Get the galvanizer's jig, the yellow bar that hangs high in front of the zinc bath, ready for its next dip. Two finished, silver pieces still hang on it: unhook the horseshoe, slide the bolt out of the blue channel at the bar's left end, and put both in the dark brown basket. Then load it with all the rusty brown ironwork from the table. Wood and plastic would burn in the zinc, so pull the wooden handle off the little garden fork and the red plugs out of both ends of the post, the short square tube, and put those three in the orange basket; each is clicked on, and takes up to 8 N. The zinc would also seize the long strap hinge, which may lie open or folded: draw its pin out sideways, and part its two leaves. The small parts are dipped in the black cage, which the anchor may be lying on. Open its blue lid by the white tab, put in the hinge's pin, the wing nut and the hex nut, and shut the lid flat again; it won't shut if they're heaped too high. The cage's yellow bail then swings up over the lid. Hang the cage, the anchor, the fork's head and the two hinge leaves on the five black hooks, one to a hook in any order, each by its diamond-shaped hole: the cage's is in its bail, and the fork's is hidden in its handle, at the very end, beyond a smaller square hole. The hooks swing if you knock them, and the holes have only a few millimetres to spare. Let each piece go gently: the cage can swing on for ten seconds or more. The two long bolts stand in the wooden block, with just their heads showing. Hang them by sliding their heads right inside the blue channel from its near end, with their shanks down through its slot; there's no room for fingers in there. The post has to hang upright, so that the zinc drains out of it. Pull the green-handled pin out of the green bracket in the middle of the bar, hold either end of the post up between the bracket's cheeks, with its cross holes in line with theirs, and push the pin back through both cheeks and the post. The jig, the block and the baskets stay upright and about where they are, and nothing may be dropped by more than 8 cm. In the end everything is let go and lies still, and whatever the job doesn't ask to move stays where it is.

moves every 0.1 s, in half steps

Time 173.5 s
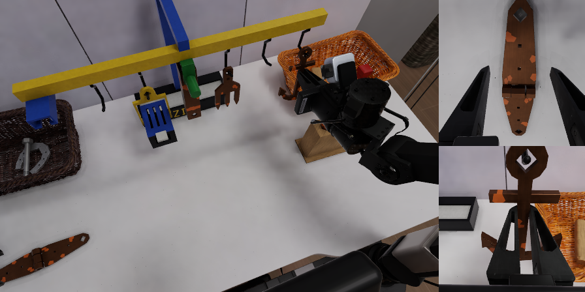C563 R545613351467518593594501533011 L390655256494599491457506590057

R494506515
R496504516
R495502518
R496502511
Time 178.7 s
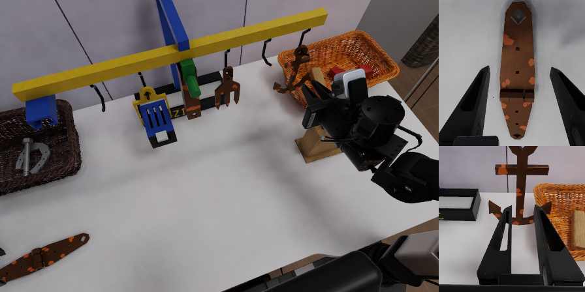C563 R548614343466517593594501534020 L390657256494599492457505590057

L501528496
L501520496
L501516496
L501516498
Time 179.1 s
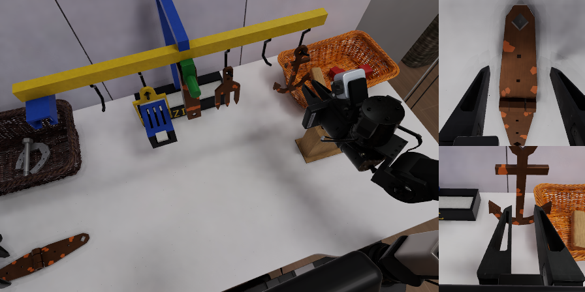C563 R548614343466517593594501534020 L390661256494599492456505590057

L501518498
L501518498
L503516497
L503510499501500498460
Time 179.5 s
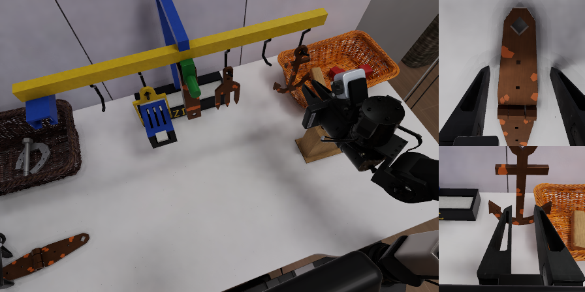C563 R548614343466517593594501534020 L390663256494599492456505590050

L503506499501500498460
L501502498500500500460
L501502498498500499464
L501502498498500499464
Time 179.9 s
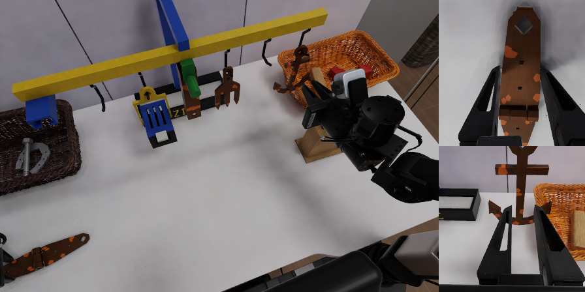C563 R548614343466517593594501534020 L390664256495600492456505590037

L501502498498500499464
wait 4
R512494479494500498500 L502478501
R525488458491500496500 L506454502501502503490
R539468434491500496500 L521446512507508509490
R548454420490500498500 L534448524511514515490
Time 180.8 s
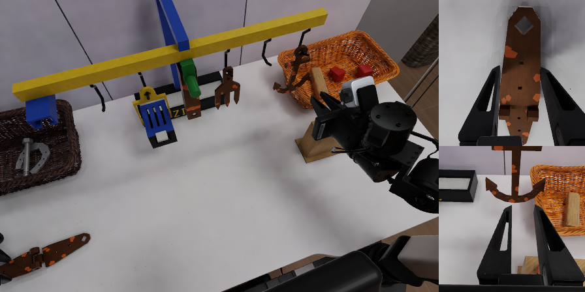C563 R553615335468529590594499533020 L392659256494599492458505591037

R554450410489498500500 L566450539517526522490
R557448408489498500500 L589452547523534528490
R554450411489500500500 L608448555528540532490
R552454415489498500500 L613444557529542535490
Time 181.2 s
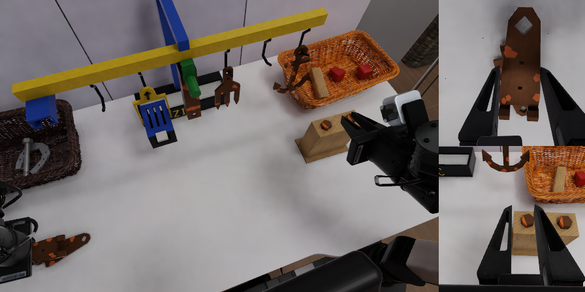C563 R563609318470540587594499533020 L407652265475597506477489597037

R539462434494496500500 L617442558529544535490
R530470450496498500500 L619444559530546533490
R515482473 L621448560529546531490
R504492491 L621450558527544530490
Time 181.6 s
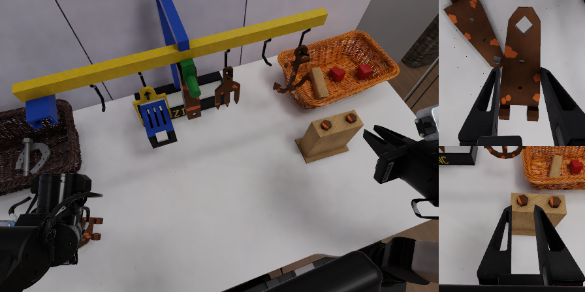C563 R567605310469543585594500534020 L425644275460587527504472596037

R501496498 L622452556527544530490
L622454556525544529490
L623454559525544529490
L623458559525544529490
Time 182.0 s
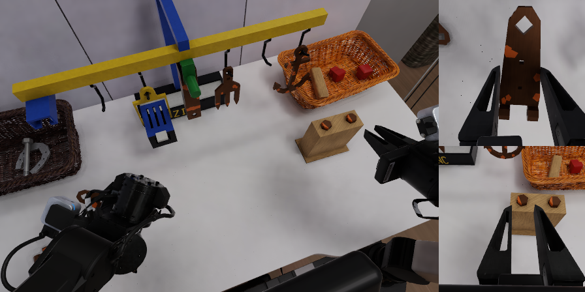C563 R567605309469543585594500534020 L448634287452568555541462583037

L624460557523542528490
L622460556523540528490
L622460556523540528490
L620462555523540528490
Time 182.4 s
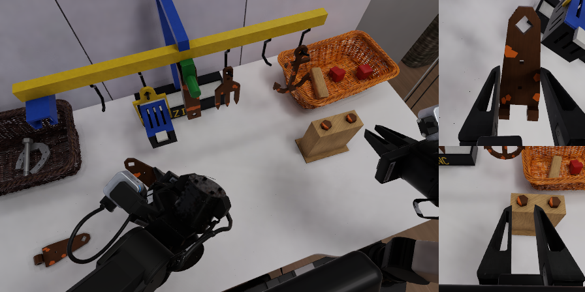C563 R568605309469543585594500534020 L470626298457548577570463562037

L618460555523538528490
L615460553523534528490
L613460552521532530490
L614460555519530529490
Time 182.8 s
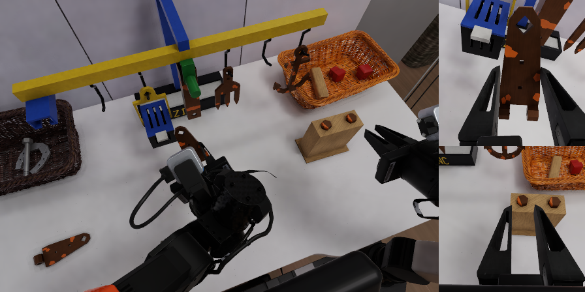C563 R568605309469543585594500534020 L491618309469528591589476538037

L613458557519530529490
L612460559519528529490
L606464558515526527490
L604468558513524527490
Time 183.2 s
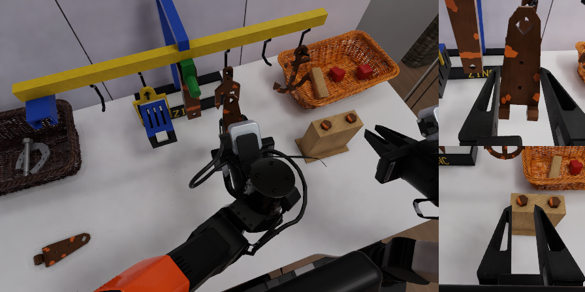C563 R568605309469543585594500534020 L508610320480514597597492521037

L579482552509516516490
L557494548506508507490
L536504544500504504490
L529504541500504504490
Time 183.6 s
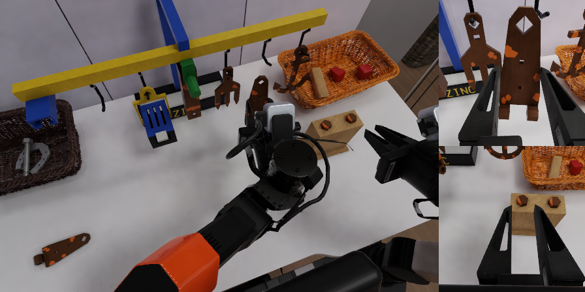C563 R568605309469543585594500534020 L521608329488509599599500512037

L513500527
L502498511
L499494502
L498486499
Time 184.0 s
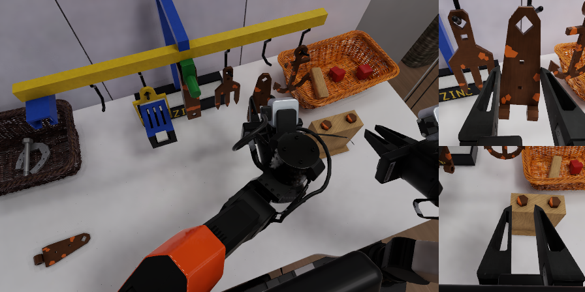C563 R568605309469543585594500534020 L523611332488510599599503512037

L496484499
L496484499
L496486499
L498490499
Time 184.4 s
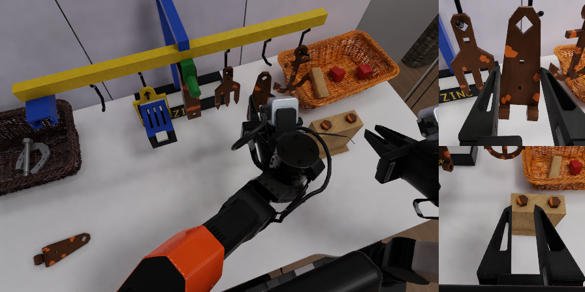C563 R567605309469543585594500534020 L522609332488509599599502512037

L498494499
hold
hold
hold
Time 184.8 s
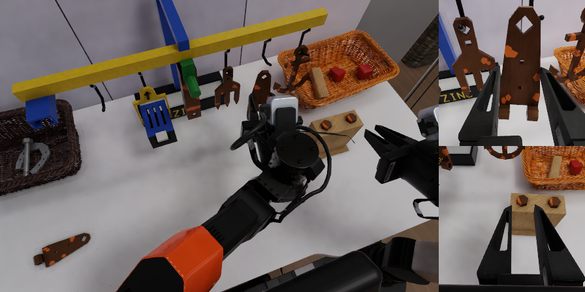C563 R567605309469543585594500534020 L522608332488509599599502512037

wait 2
L509504510505498498490
L518504520510496495490
L524510527512496496490
L528524528511496498490
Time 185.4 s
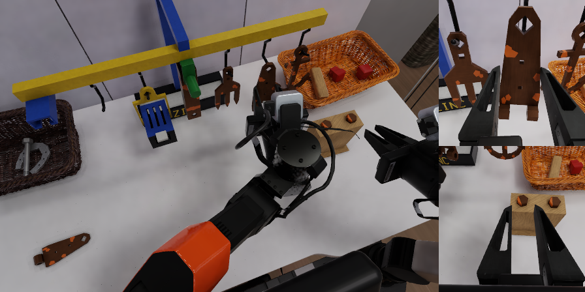C563 R567605309469543585594500534020 L524605334487502599599497513037

L526528527509496499490
L523526524509496499490
L513522516
L508518507
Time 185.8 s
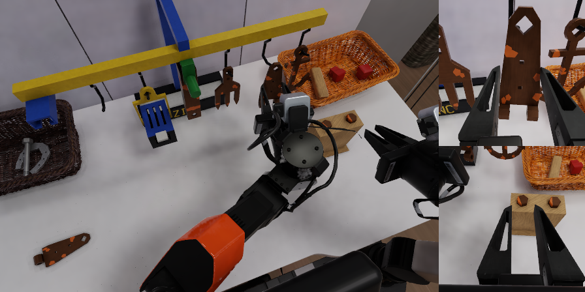C563 R567604309469543585594500534020 L528609339486496599599496514037

L498512510
L493508517
L489510522
L491514522499498504490
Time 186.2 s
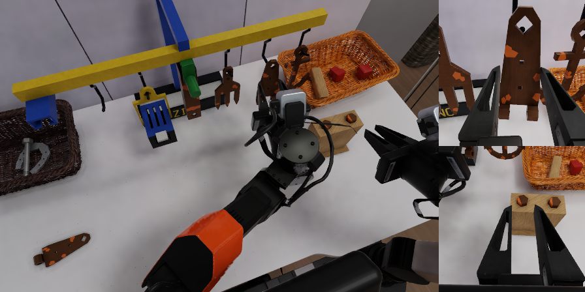C563 R567604309469543585594500534020 L527609341484495599599496515037

L494518521
L496520520
L499516514
L498514512
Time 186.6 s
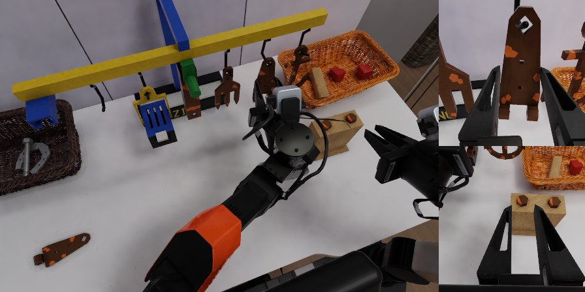C563 R567604309469543585594500534020 L526611344484496599599497516037

L499510513
L497510514
L496510516
L496510516
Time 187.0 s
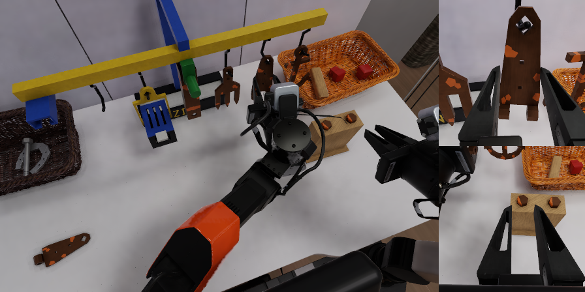C563 R567604309469543585594500534020 L525612346484496599599497516037

L496508516
L498508510
L500508504
L502506501
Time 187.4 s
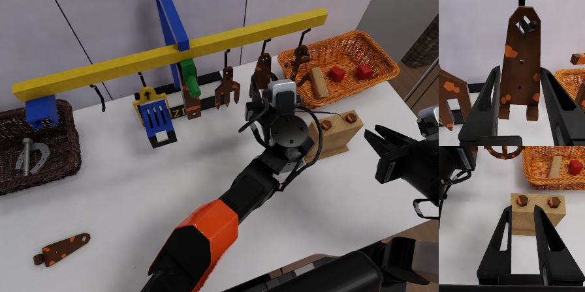C563 R567604309469543585594500534020 L524613348484496599599498516037

L502504501
L502504501
L502504501
hold
hold
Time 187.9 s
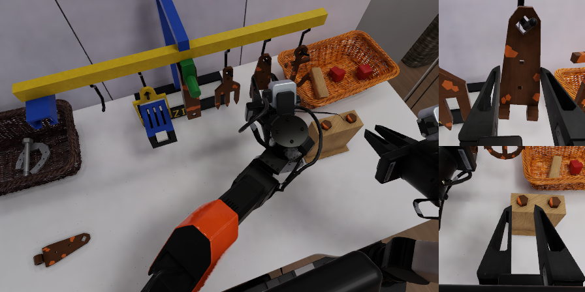C563 R567604309469543585594500534020 L525613349484496599599498516037

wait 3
L500502500
L500502500
L500504500
L500504500500500500507
hold
L500502500500500500514
hold
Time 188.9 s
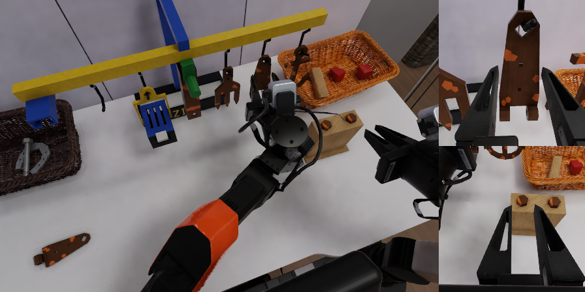C563 R568604309469543585594500534020 L525613349484496599599497516040

hold
L500502500500500500492
L500502500500500500491
L500502500500500500494
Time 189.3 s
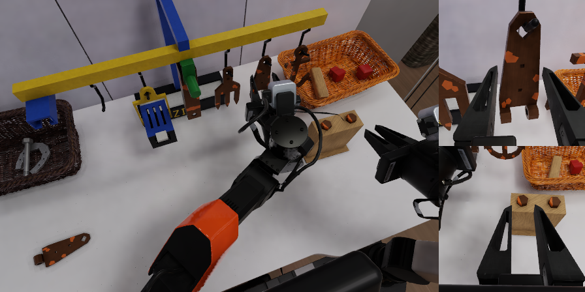C563 R568604309469543585594500534020 L525613349484496599599497516042

hold
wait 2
L500500500500500500506
L500500500500500500506
hold
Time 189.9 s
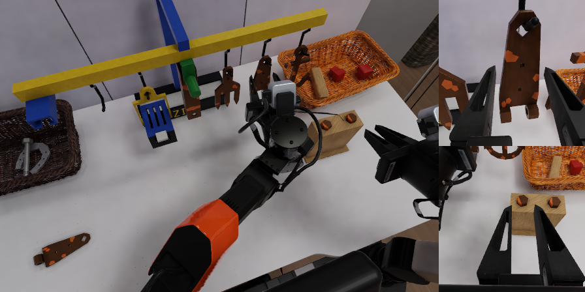C563 R568604309469543585594500534020 L525613349484496599599497516046

hold
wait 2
L500500500500500500505
L500500500500500500505
hold
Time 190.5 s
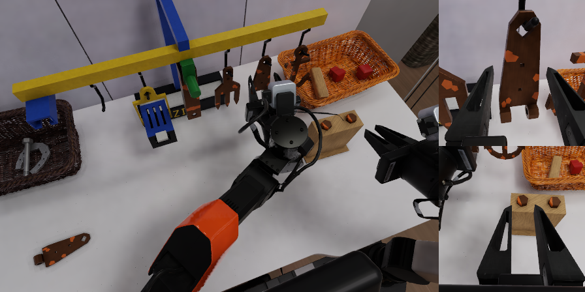C563 R568604309469543585594500534020 L525613349484496599599497516050

hold
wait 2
L508500475
L513500449
L519496434
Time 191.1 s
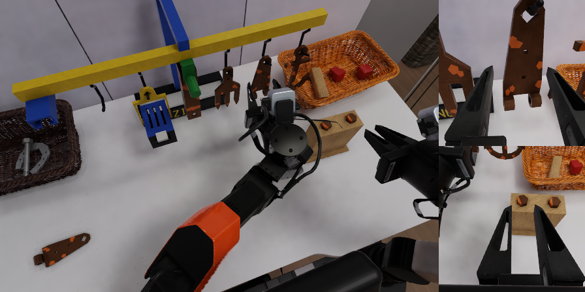C563 R568604309469543585594500534020 L525615344483496599599497517050

L527486431
L517484455
L508488479
L500492494
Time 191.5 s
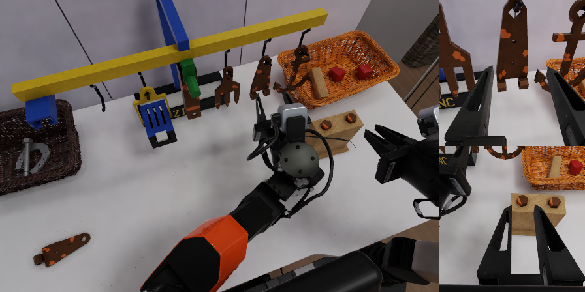C563 R568604309469543585594500534020 L528614337485496599599496515050

hold
hold
hold
hold
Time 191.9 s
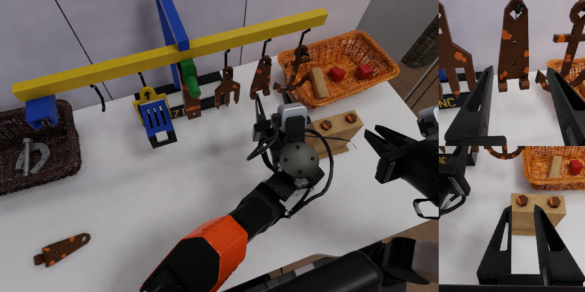C563 R568604309469543585594500534020 L528613337485496599599496515050

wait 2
L477508482489506506500
L451516466480512512500
L420508445473520515500
L396494436469522514500
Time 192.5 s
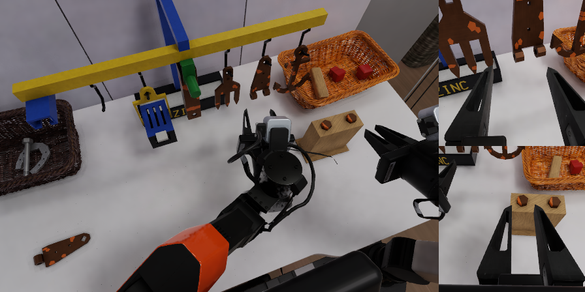C563 R568604309469543585594500534020 L520622330495511599600509504050

L382488428468520516500
L383484426468520516500
L385488425468522516500
L385492427468522516500
